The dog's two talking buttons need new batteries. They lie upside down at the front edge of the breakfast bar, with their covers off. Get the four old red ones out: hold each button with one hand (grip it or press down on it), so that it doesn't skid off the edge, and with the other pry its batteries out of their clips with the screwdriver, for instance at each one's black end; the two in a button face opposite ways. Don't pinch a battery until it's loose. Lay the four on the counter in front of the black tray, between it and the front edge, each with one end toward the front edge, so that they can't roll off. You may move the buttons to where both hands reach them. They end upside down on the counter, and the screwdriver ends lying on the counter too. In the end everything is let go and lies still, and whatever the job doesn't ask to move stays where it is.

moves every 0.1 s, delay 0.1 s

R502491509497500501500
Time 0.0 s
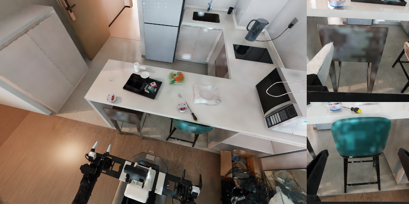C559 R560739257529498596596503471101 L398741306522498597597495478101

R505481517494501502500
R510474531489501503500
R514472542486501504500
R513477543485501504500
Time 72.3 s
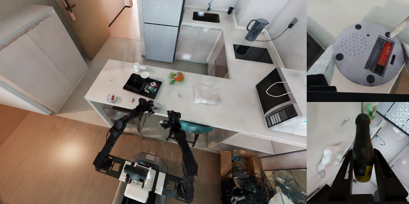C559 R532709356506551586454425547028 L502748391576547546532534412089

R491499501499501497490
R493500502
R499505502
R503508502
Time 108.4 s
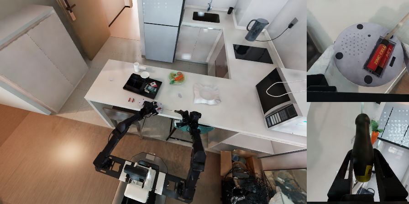C559 R553727366470546583472412539028 L508748390568546558545536418088

R511493495
R512490496
R508492498
R503496499
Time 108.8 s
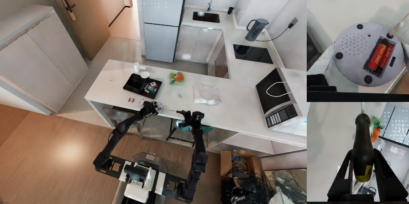C559 R557725365471548583472413541028 L508748390568546558545535418088

hold
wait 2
R506494496501499500490
R514488492502499500490
R522488493 L498493500500499499490
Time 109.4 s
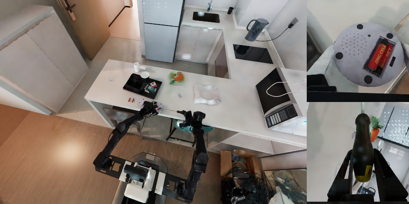C559 R558724363470547583472413540028 L508748390568546558545535418088

R523492496 L496485501
R513497499 L493474502500497499490
R504500501 L490467503500495498490
R499501502 L481467507501493497490
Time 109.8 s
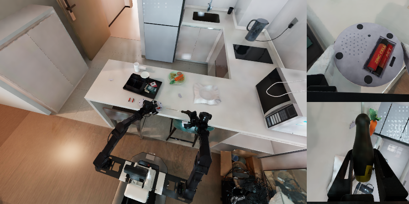C559 R565720362471546584472412538028 L506742390567546559548534419088

R499503502 L473472509501491497490
R500504501 L465483510500489497490
R500504501 L463491510500489496490
R500504501 L467495509500491497490
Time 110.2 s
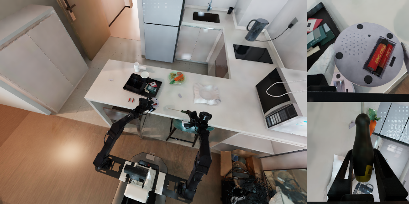C559 R565720362471545584472412538028 L496732393561542567559532426088

R500504501 L467497509500491497490
R500504501 L465498510500489496490
R500504501 L461499510500489497490
R500504501 L475500506500494499490
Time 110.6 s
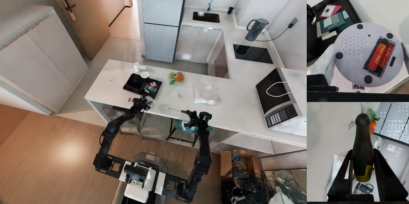C559 R565720362471545584472412538028 L483732397553539575570529435088

R500504501 L475500506500493498490
R500504501 L470499508500491496490
R500503501 L462500510500489497490
R499502501 L473500508500492498490
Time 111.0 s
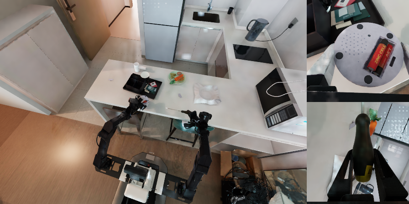C559 R565720362471546584472412538028 L472732400546538580578526443088

L476500506500493498490
L470500507500492497490
L462500510500489497490
L473500508500492498490
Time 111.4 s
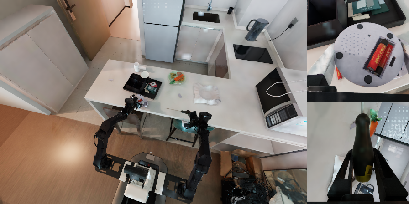C559 R565721362471546584472412539028 L461732403538537585585523452088

L476500506500493498490
L470500507500492497490
L461500510500489496490
L473500508500492498490
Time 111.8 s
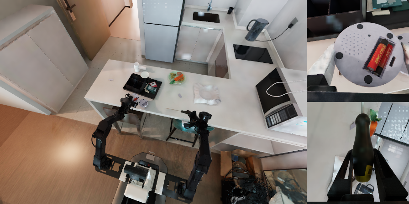C559 R565721362471546584472412538028 L450732406529536589591519462088

L476501506500493498490
L471501507500492497490
L461500510500489497490
L473500507500492498490
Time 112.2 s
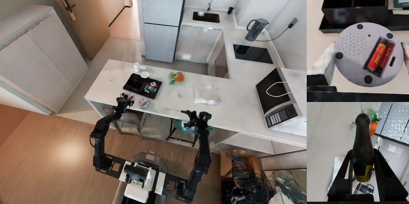C559 R565721362471546584472412538028 L439732409520535592595515473088

L476500506500493498490
L471501507500492497490
L461501510500489497490
L473501507500492498490
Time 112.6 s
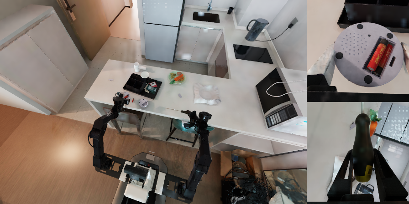C559 R565721362471546584472412538028 L428732412511534593598512484088

L476501506500493498490
L471501508500492497490
L461502511500489497490
L459505511499488497490
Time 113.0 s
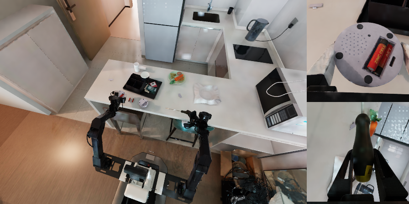C559 R565721362471546584472412538028 L417731415502534594600508496088

L462508511499489497490
L467509510499491497490
L468516508499492497490
L468522507499492498490
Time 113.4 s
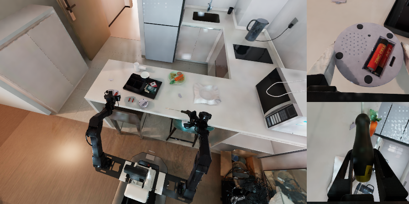C559 R565721362471546584472412538028 L403733419490534594600503509088

L474521505499494499490
L481523504498496499490
L486522504499497499490
L487519504
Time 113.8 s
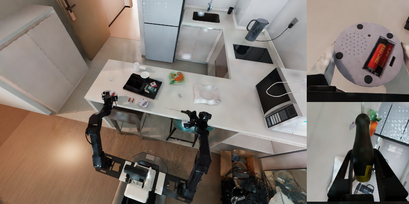C559 R565721362471546584472412538028 L394740421484535592599501517088

L490516502499498499490
L492514501
L494512501
L494512501
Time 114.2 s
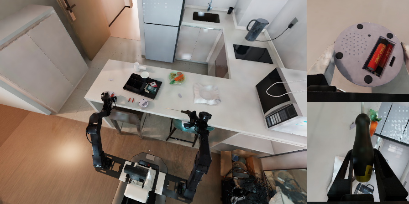C559 R565721362471546584472412538028 L391744422483535592598500519088

L495511501
L495510501499499500490
L495510501
L498506500
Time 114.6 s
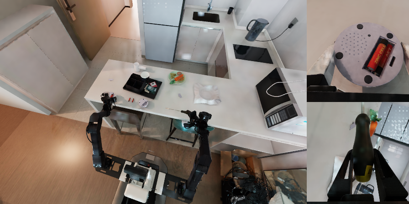C559 R565721362471546584472412538028 L390747422482535592598499519088

L500503500
L500501500
hold
hold
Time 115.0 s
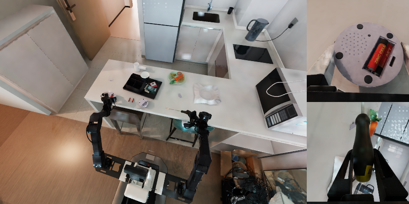C559 R565721362471546584472412538028 L389748422482536592598500520088

hold
L500501500500500501514
L500501500500500501514
L500501500500500500511
L500502499
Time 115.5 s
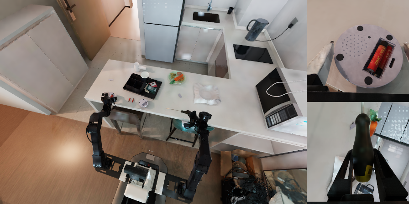C559 R565721362471546584472412538028 L389747422482535592598500520100

L500502499
L500503499
L500503499
L501491498498502501500
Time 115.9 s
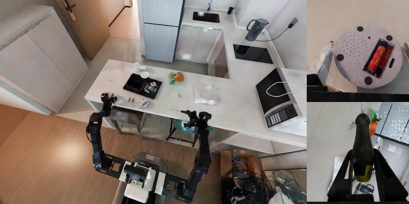C559 R565721362471546584472412538028 L389747422482535592598500520100

L502479496497504501500
L503474497497508501500
L502478498497510502500
L501491499494513503500
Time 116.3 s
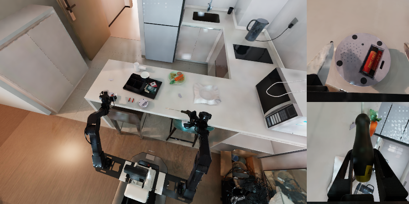C559 R565721362471546584472412538028 L391740421489538592599502511100

L503499500492515503500
L502502501491515503500
L503503502491516503500
L503504503491516502500
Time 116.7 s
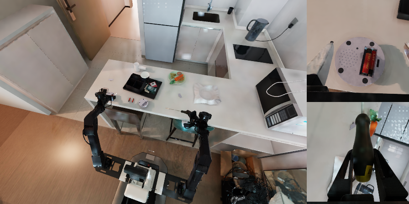C559 R565721362471546584472412538028 L393737421508546588599507488100

L502504503491516502500
L500504502495509502500
L499505501
L500507499
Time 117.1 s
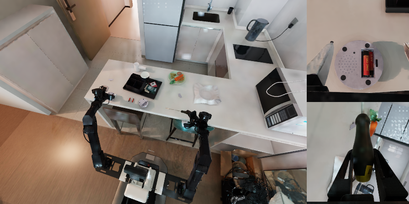C559 R565721362471546584472412538028 L394735422521552583595508470100

L500507499
L500506500
L500506500
L500507499
L500506499
L500506499
L500505499
L500506499
L500505500
L500505499
L500505499
L500505499
L500505500
L500505500
L500505500
L500505499
L500505499
L500504500
L500504500
L500503500
L500504500
L500504500
L500504500
L500504500
L499511500499499501460
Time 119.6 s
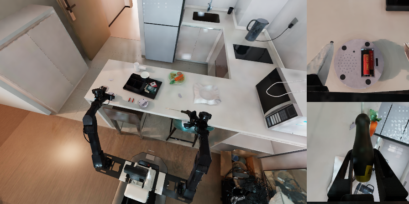C559 R565721362471546584472412538028 L394736422521553582595508470100

L498517501499499501460
L499516500498500501460
L499514500499500501464
L499512501500500501476
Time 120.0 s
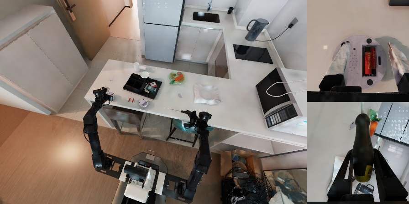C559 R565721362471546584472412538028 L394740422520554582595509471047

L499511500499500501491
L499510500
L499510500
L499511500
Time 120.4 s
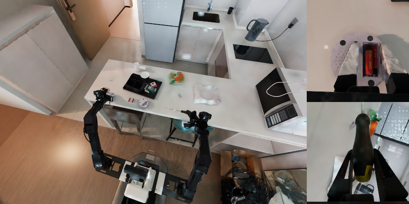C559 R565721362471546584472412538028 L394743423519554582595510471030

L500509500
L501505500
L501503499
L501503499
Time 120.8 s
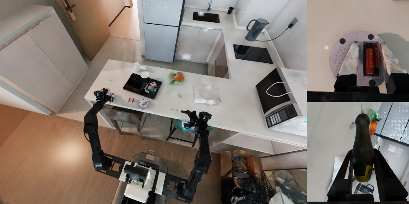C559 R565721362471546584472412538028 L394745423519554582595510471030

L500503499
L500503499
L500503499
L500503499
L500503499
L500503499
L499503499
L500503500
L500502500
L500502500
L499503500
L500503500
L500503500
L500503500
L500503500
L500503500
L500503500
L500503500
L500503500
L500502500
L500502500
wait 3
L500502499500500499476
L500501499500500499476
L500501499500501499490
hold
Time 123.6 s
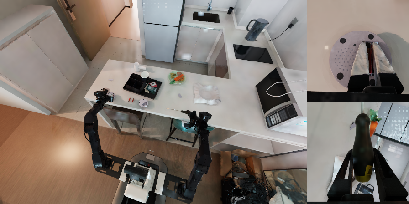C559 R565721362471546584472412538028 L394745423519553582595510471009

hold
hold
hold
hold
L503493499
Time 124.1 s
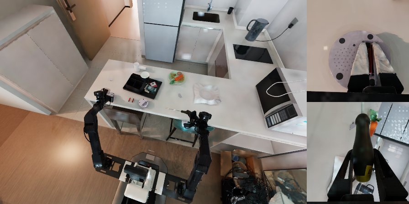C559 R565721362471546584472412538028 L394745423520553582595510470009

L506485499499499500500
L515481498499499499500
L524480499500499499500
L534483499500499499500
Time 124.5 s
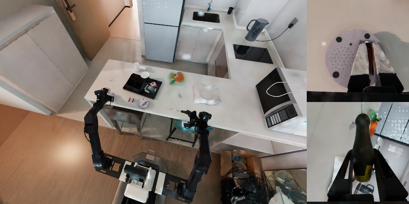C559 R565721362471546584472412538028 L396744422519557580596507472009

L539485499500499498500
L529488499
L528494500501500499500
L531499499500498498500
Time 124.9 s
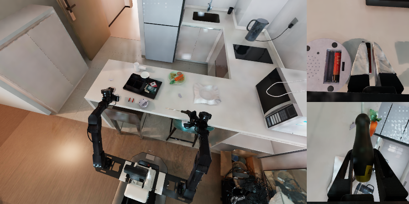C559 R565721362471546584472412538028 L408742421519559578596504474009

L534499499500499499500
L535504499500500499500
L531507500
L525506500501500499500
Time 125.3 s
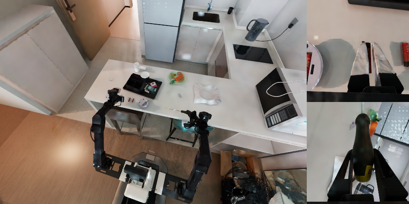C559 R565721362471546584472412538028 L419745420517561577597502476009

L521507500
L516505501501500499500
L513504501
L511502501
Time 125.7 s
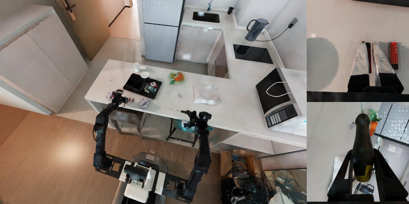C559 R565721362471546584472412538028 L426750419518562576597501477009

L508501501
L505500501
L504500502502499499500
L503500502
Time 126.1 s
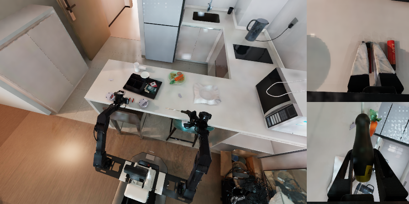C559 R565721362471546584472412538028 L428753419517562576597501477009

L504501501
L502498501
L501496500
L501497500
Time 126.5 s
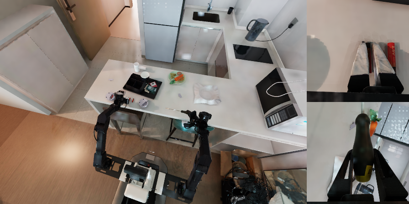C559 R565721362471546584472412538028 L428753420517561578597501478009

L501497500
L502497500
L502497500
L501497500
L501497500
L501497500
L502497500
L501497500
L502497500
L502497500
L501497500
L502497500
L501497500
L501497500
L501497500
L502497500
L502497500
L501497500
L502497500
L501497500
L501497500
L502497500
L501497500
L501497500
L501490500501501500540
L501484500501501500540
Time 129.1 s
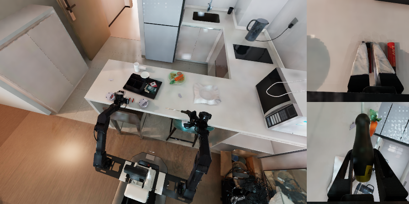C559 R565721362471546584472412538028 L428754419517562577597501478015

L502471501502501499540
L502462501503500499540
L490457499506495499540
L478458497509490500530
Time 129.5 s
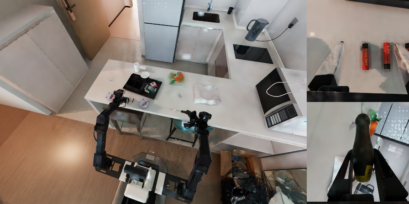C559 R565721362471546584472412538028 L428747418517563576598501478079

L472466496510487500514
L471472497510486500500
L470480498510484500500
L469485499511483500500
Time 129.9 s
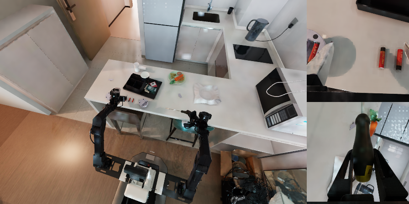C559 R565721362471546584472412538028 L417738417501554584600503497101

L469488498511483500500
L470489498511483499500
L470490498511484500500
L472492498509487500500
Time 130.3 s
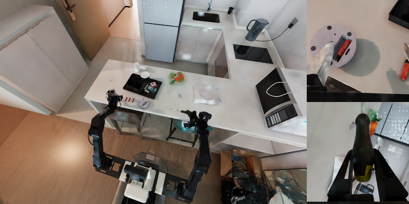C559 R565721362471546584472412538028 L405736416479543588598503522101

L481493498506492500500
L484493499505495500500
L486493499505496500500
L485494499504496500500
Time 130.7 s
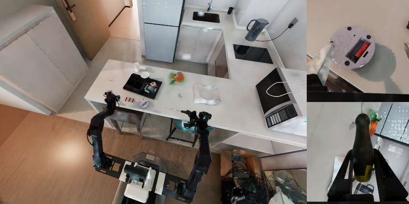C559 R565721362471546584472412538028 L397737416469538587595502533101

L487494499503497500500
L490492500504498500500
L491492500504498500500
L491493500503498500500
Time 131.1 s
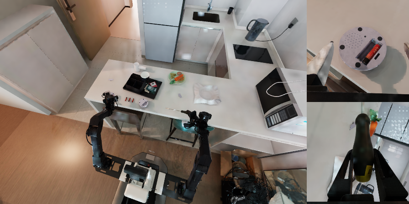C559 R565721362471546584472412538028 L393738415466537587593501536101

L493492500503498500500
L497492501503500500500
L502494501
L502494501
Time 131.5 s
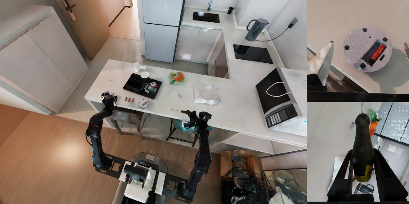C559 R565721362471546584472412538028 L391738415465536586593501537101

L501493501
L501492502
L501492501
L501494501
L501494501
L500494501
L500494501
L501494501
L501494501
L500494501
L500494501
L501494501
L501494501
L501494501
L500494501
L500494501
L500495501
L501495501
L501495500
L500496500
L500496500
L500496501
L500496501
L500496500
L500504501500500499500
L500512503
L498517505
